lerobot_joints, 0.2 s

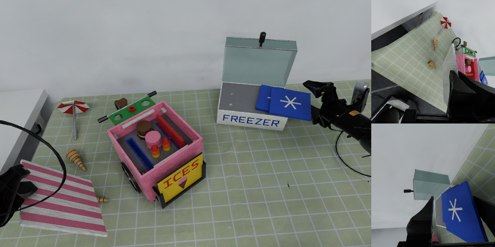R joints -17 129 -68 -50 -56 103, 545 -332 107, 91 39 -16, -6 -25 -97, 85. L joints 15 38 -34 -17 49 -29, 206 305 225, 69 -3 -72, 51 -68 53, 5. Camera 17 9 606, 66 3 -75, 0 -100 -5
{"right_j1.pos": -17.3, "right_j2.pos": 128.6, "right_j3.pos": -67.6, "right_j4.pos": -50.5, "right_j5.pos": -56.3, "right_j6.pos": 102.6, "right_grip.pos": 85, "left_j1.pos": 15.4, "left_j2.pos": 37.9, "left_j3.pos": -34.1, "left_j4.pos": -16.5, "left_j5.pos": 48.6, "left_j6.pos": -28.6, "left_grip.pos": 5}

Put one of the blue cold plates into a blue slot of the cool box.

{"right_j1.pos": -16.9, "right_j2.pos": 130.9, "right_j3.pos": -69.6, "right_j4.pos": -51.0, "right_j5.pos": -56.3, "right_j6.pos": 103.0, "right_grip.pos": 86, "left_j1.pos": 15.4, "left_j2.pos": 37.9, "left_j3.pos": -34.1, "left_j4.pos": -16.5, "left_j5.pos": 48.6, "left_j6.pos": -28.6, "left_grip.pos": 0}
